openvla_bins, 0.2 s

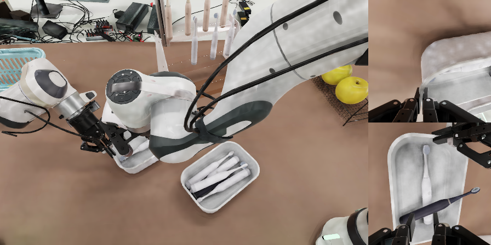R -113 35 766, -1 28 96, -60 -77 22, 30. L -245 103 800, 53 77 35, 79 -60 11, 7. Camera 769, 0 -59 -80

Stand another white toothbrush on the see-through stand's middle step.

122 138 145 128 128 128 87 128 128 128 128 128 128 0
